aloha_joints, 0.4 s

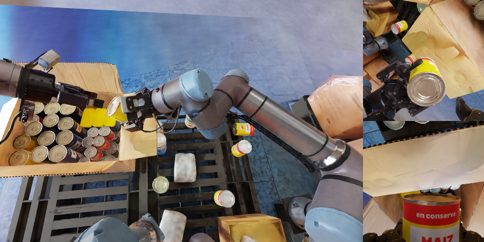R joints 133 -54 53 -129 -67 -20, 478 325 568, 17 71 -69, -96 28 5, 73. L joints -59 -96 -67 -141 48 88, 494 381 650, -2 -79 -61, 68 43 -59, 88. Camera 208 215 1102, 38 -13 -92, -17 -98 7
[-1.035, -1.680, -1.167, -2.468, 0.845, 1.544, 1.00, 2.326, -0.946, 0.918, -2.259, -1.162, -0.343, 0.83]

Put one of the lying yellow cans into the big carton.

[-1.035, -1.679, -1.167, -2.468, 0.845, 1.544, 1.00, 2.327, -0.945, 0.926, -2.271, -1.159, -0.342, 0.37]
